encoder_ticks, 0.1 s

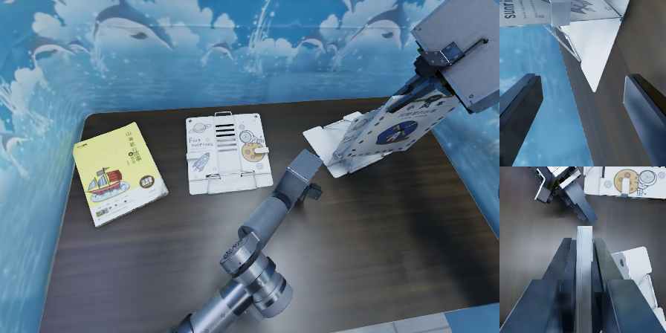R joints 156 -95 -80 -77 27 139 -75, 491 -173 280, 0 48 -88, 100 8 5, 5. L joints -89 -102 148 -93 26 38 72, 497 -85 76, 66 -65 -39, -26 29 -92, 42. Camera 228 129 581, 48 -13 -87, -14 -99 7
3819,967,1138,1173,2351,3624,1200,5,1034,886,3735,988,2345,2480,2862,42

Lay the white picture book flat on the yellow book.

3807,956,1155,1172,2399,3574,1321,0,1162,816,3705,921,2572,2534,2808,44
